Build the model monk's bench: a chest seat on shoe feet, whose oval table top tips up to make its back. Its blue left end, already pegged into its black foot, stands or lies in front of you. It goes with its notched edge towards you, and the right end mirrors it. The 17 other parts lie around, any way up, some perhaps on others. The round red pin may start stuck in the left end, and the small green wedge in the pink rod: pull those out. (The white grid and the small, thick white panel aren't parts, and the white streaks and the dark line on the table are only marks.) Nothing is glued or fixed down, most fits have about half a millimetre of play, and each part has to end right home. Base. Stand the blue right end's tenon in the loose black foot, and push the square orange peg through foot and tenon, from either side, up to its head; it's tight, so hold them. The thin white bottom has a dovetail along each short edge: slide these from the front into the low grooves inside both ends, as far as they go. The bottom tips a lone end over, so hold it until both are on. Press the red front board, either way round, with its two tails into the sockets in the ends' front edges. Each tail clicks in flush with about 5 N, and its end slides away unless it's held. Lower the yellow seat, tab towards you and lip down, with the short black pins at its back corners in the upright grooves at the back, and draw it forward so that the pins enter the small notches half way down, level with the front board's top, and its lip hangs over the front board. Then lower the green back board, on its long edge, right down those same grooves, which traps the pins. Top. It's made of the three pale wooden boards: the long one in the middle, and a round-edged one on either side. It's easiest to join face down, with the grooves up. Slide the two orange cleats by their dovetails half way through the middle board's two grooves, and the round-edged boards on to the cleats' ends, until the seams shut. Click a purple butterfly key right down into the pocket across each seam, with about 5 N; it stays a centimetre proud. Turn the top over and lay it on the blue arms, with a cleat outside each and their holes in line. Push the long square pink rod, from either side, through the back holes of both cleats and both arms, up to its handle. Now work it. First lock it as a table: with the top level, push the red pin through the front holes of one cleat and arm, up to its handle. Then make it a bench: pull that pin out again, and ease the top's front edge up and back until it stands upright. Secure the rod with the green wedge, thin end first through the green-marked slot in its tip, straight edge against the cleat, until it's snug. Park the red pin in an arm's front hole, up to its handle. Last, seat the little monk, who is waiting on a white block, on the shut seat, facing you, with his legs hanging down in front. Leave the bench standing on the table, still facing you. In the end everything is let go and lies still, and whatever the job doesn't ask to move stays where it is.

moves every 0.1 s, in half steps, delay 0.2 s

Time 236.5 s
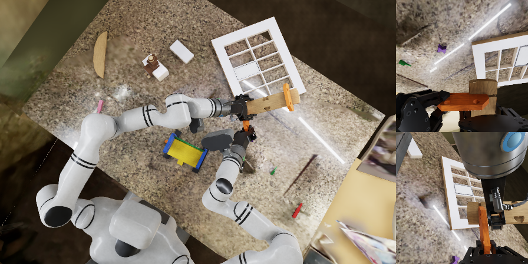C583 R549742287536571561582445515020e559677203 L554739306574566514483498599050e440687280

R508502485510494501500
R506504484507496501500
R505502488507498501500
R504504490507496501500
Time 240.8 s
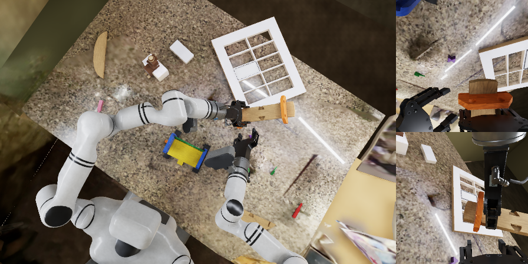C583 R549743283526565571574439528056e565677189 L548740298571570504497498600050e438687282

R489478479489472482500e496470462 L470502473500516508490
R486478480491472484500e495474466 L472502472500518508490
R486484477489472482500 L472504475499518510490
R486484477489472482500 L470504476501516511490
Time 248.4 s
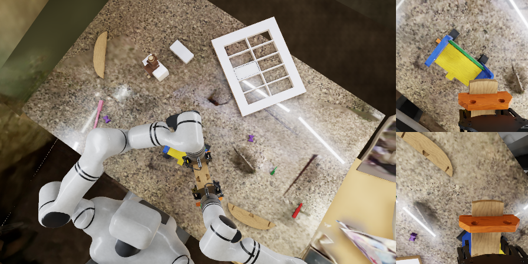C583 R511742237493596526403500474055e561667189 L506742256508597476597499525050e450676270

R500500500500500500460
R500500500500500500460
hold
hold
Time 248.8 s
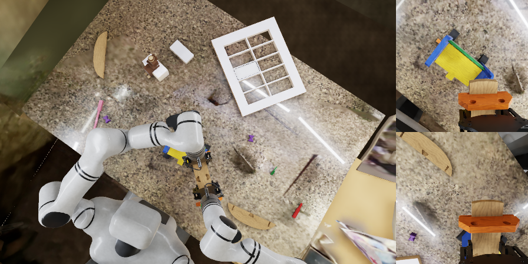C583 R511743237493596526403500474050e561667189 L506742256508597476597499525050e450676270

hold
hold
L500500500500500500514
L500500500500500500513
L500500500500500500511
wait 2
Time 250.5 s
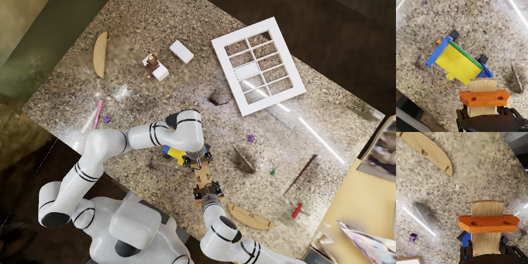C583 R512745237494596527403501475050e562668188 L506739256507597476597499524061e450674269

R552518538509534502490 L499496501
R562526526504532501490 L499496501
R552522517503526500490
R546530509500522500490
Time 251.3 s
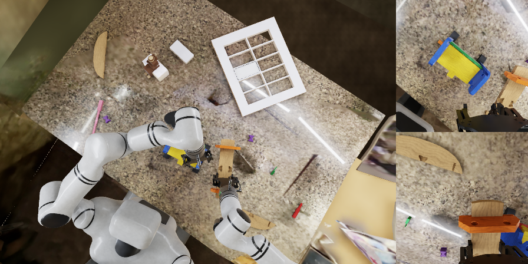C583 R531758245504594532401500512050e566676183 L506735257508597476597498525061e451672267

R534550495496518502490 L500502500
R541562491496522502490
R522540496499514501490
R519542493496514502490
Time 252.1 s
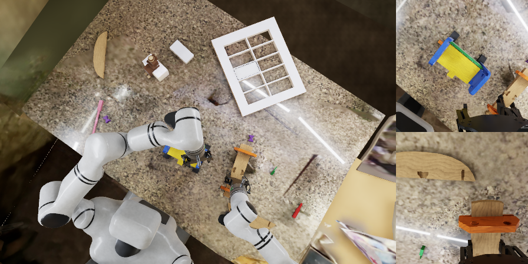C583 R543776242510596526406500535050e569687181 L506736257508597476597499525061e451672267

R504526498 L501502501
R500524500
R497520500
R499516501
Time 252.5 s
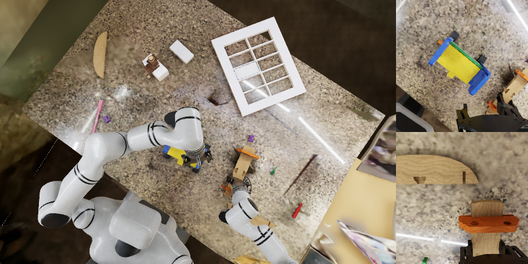C583 R545782242510597524408500540050e569691181 L506736257508597476597498525061e451672267

R499516501e500522500 L500502500
R500516500e500522500
R500516500 L500502500
R500514500
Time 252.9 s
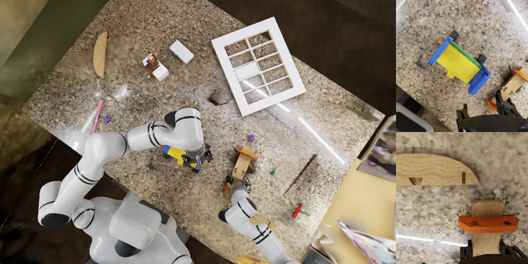C583 R544785242510597524408500540050e569694182 L506736257508597475597498525061e451672267

R500508500 Le493492502
Le493492502
L500496500
hold
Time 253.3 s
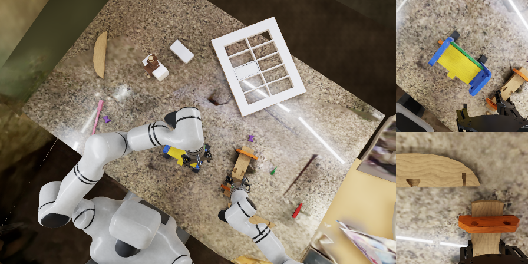C583 R544787242510597524408500540050e569696182 L506737257507597475597499525061e451672267

hold
hold
hold
R500504500
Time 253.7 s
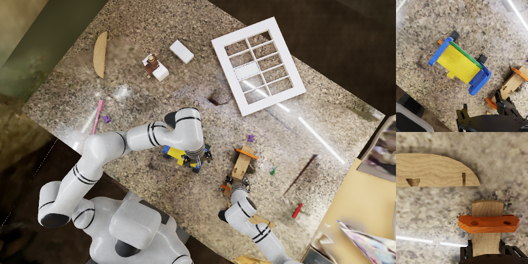C583 R545787242510597524408499540050e569697181 L506736257508597476597499525061e450671267

R499508501
R499510501
R499510501
R499508499
R499508499
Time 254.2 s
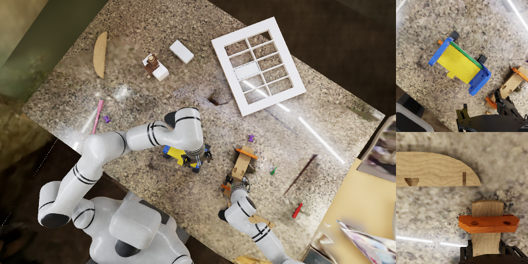C583 R545789242510597524408500540050e569697182 L505736257508597476597499525061e450671267

R497506500
R497504500
hold
hold
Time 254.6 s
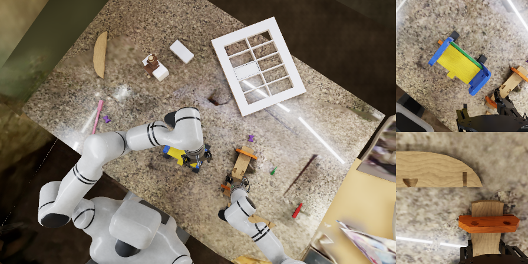C583 R545790242510597524408500540050e569698182 L505736257508597476597499525061e450671267

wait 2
R500500500500500500514
R500500500500500500510
R500500500500500500508
hold
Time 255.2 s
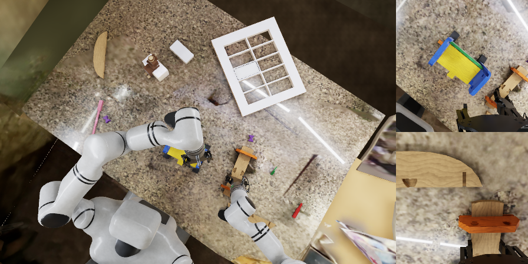C583 R545790242510597524408500540054e569698182 L505736257508597476597499525061e450671267

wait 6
R498476493
R495450488
R501442484499484499500
R505448480496470496500
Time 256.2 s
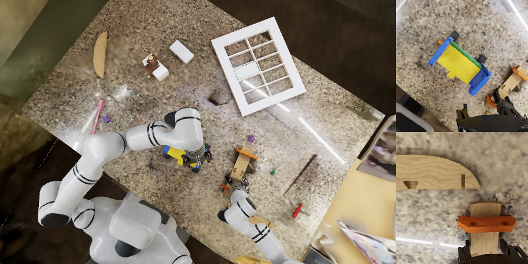C583 R544787241509597524408499540058e569696181 L505736257508597476597499525061e450671267

R509454478496466496500
R510460477496464496500
R513472471496466496500
R512480468493466496500
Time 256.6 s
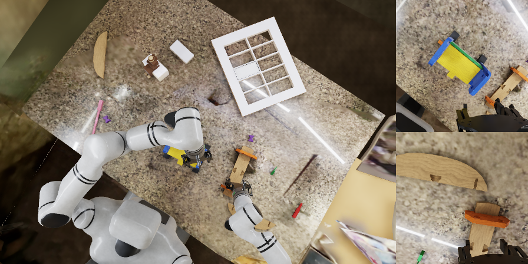C583 R544777237506597523402502518058e569687176 L505736257508597476597499525061e450671267

R512488465493464496500
R514492467493464496500
R513498461493466496500
R513500461494466497500e497500468
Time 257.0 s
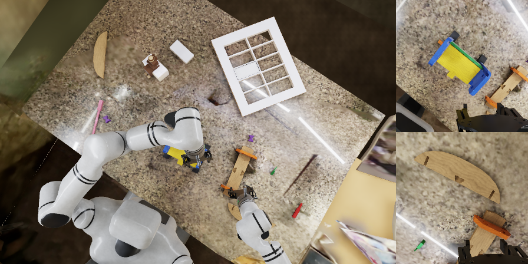C583 R546774231502598519401504489058e569682170 L505736257508597476597499525061e450671267

R512504460493464496500e498504469
R510508456491466498500
R510508458491464498500
R512508460493466496500
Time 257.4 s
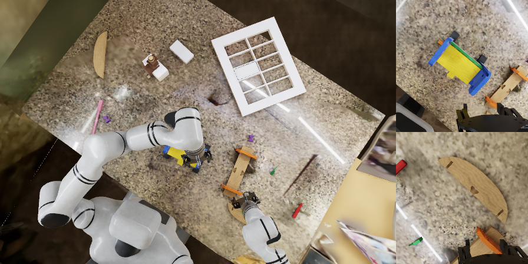C583 R548774223500599515408506462058e568681164 L505736257508597476597499525061e450671267

R512508460493466496500
R510510458493464496500
R512510460494464497500
R513510461494464497500
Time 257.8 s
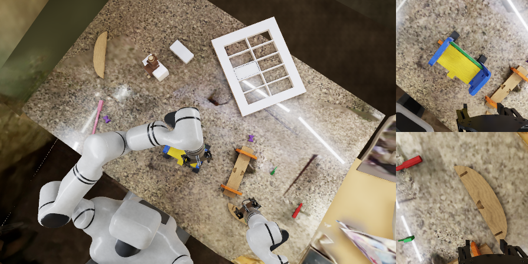C583 R550776215499600510422505438058e567680159 L505736257508597476597499525061e450671267

R509506475496480499500e499506489
R505506480496482499500e500508492
R506508476494476497500
R507508474494478497500
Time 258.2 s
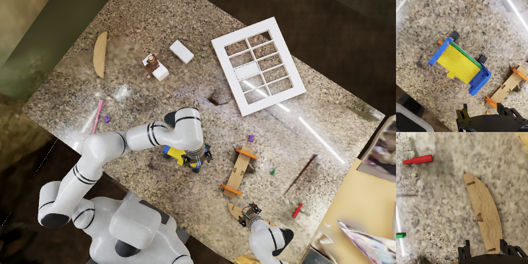C583 R552777209499600506437504423058e566680156 L505736257508597476597499525061e450671267

R503504484497488500500
R504504487497490500500
R505502488499488499500
R506504487497488497500
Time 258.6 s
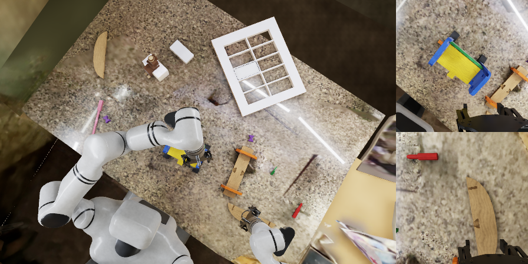C583 R553779205499600503448502415058e566680154 L505736257508597476597499525061e450671267

R506504487497486497500
R505504486499486499500
R504502487497488500500
R502500491499494499500
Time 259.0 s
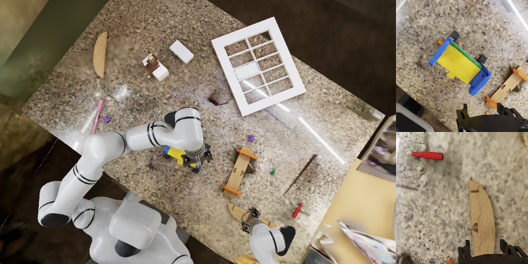C583 R554780203500600501456501410058e566680154 L505736257508597476597499525061e450671267

hold
hold
hold
hold
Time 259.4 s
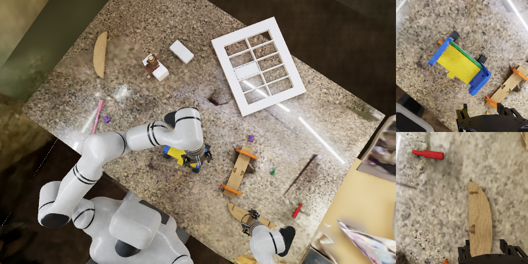C583 R554780201500600500459500409058e565680153 L505736257508597476597499525061e450671267

R501506501
R500512500
R497512500
R497512500
R497514500
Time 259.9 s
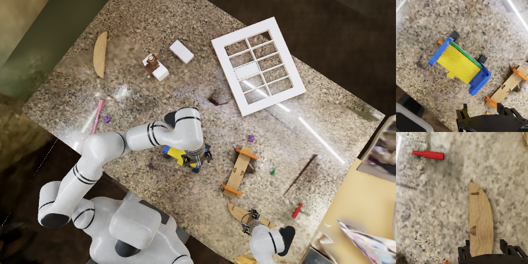C583 R554781201501600501459501409058e566681153 L505736257508597476597499525061e450671267

R497514500
R497514500
R497514500
R497514500
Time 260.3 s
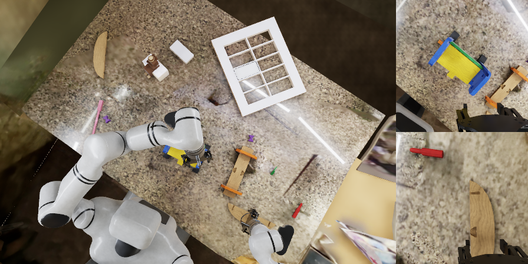C583 R554784201500600501460501409058e566683153 L505736257508597476597499525061e450671267

R500514500
R500514500
R500512500
R497512500
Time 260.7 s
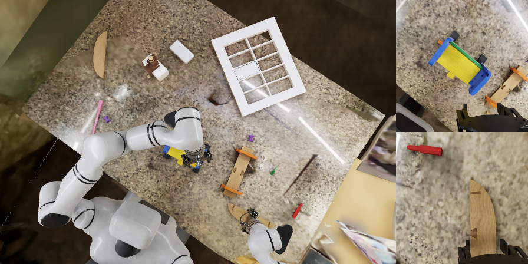C583 R554786201500600501460501409058e567685153 L505736257508597476597499525061e450671267

R497514500
R497514500
R500514500
R500514500
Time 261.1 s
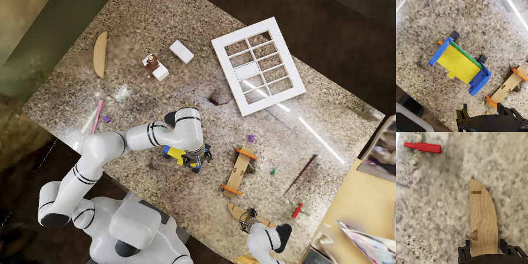C583 R554789201500600501460501409058e567687154 L505736257508597476597499525061e450671267

R497512500
R497506500
hold
hold
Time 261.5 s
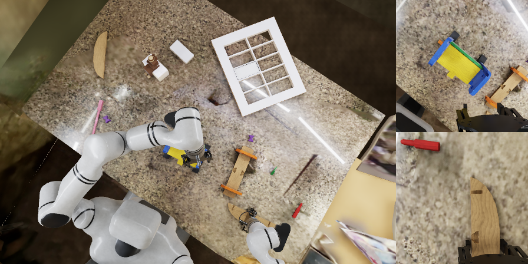C583 R554791201500600501460501409058e567689154 L505736257508597476597499525061e450671267

hold
R500502500499500501460
R500502500499500501460
R500500500500500500460
R500500500500500500460
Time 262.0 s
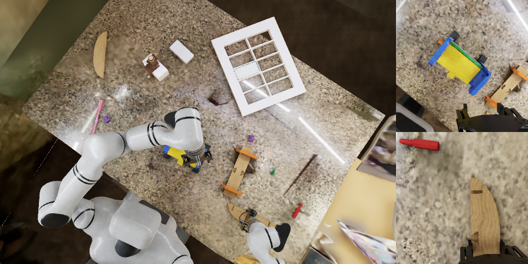C583 R554791201500600500459500409049e567689154 L505736257508597476597499525061e450671267

R500500500500500500460
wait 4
R500474500 L497500503
R500450500 L495502506
R498440509499512499490 L493502507
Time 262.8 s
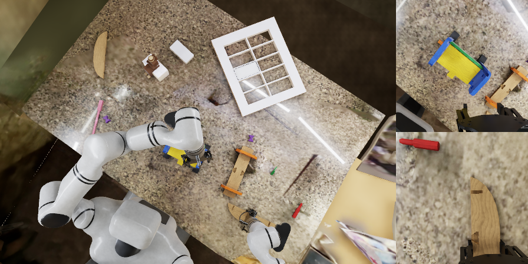C583 R554790201499600500459500409049e567688154 L505736257508597476597499525061e450671267

R491442513499526499490 L493500507501500499500
R483448528499532499490 L493500507
R481456534497534500490 L493500507
R477464549500534500490 L492500506
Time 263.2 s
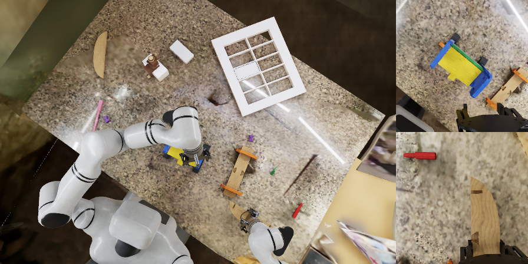C583 R552779203499600500446499416049e567681156 L504736258508597476597498525061e448671269

R476472554500536500490 L492500506501498499500
R471480560500534500490 L492500506
R471484563499534501490 L493500507
R470488567500532503490e503526575 L493502507
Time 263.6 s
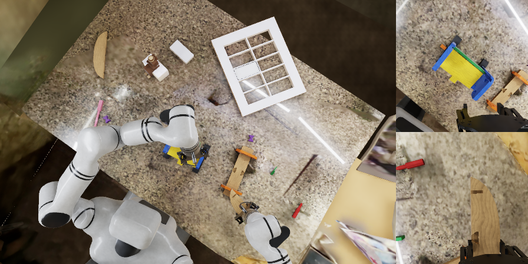C583 R548773212499600499424499435049e568681166 L502737259508597477597498525061e446671271

R470490570501534501490e498526574 L492502506
R468494568500534500490 L492500506501500499500
R468496568500534500490 L492500506
R468498568500534500490 L492500506
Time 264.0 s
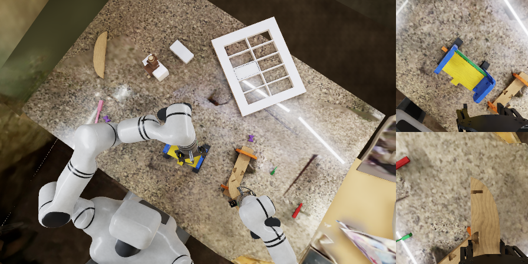C583 R542770226498600499409498459049e569685181 L501737261509597478597497525061e444671273

R468500568499534499490 L492500506
R468502566499534499490 L493500505501500499500
R468504566500534500490 L492502506
R472508561500534500490 L492502506
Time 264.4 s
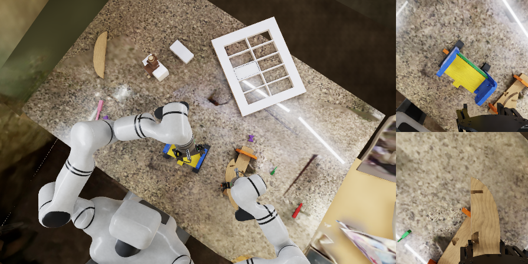C583 R537770239498600499401498486049e565687195 L499737262509597478597497525061e442671275

R472512558500536497490 L492500506501498499500
R473522554501536499490 L493500505
R475528552501534499490e471530544 L492500506
R487538539501532499490e476536532 L492502506
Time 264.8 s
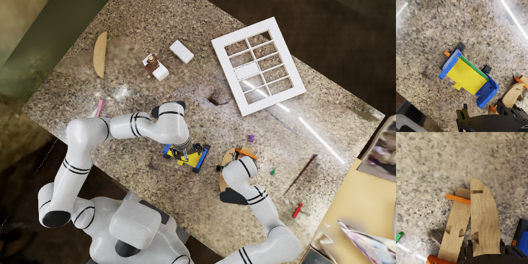C583 R532773251499600499401499514049e559690207 L497738263510597480597496526061e439671276

R487542526500526500490 L493500505501500499500
R494540516500522500490 L496500504
R495520509500512500490
R500518503 L497500503
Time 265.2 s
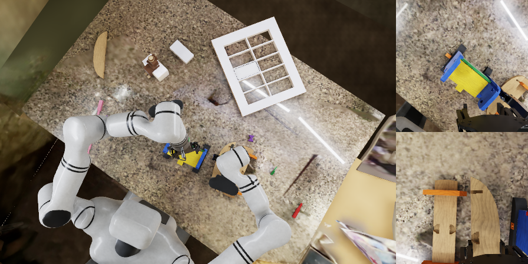C583 R529780259500600500407500536049e555695213 L496738264510597480597495526061e437672278

R504520501500502500490 L496500502
R504522498 L496500502
R503514497 L499500501
R503512497 L499500501
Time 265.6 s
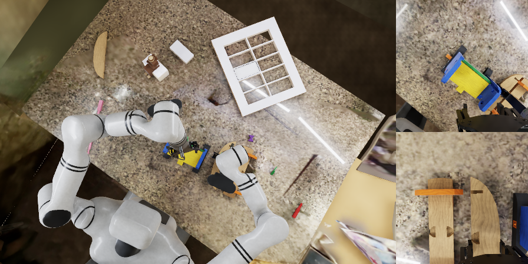C583 R530784260500600501408500540049e555698213 L495738265510598481597495526061e436672278

R503512497 L496500502501500499500
R503514497 L496500502
R501514499 L497500503
R501514499 L499500501
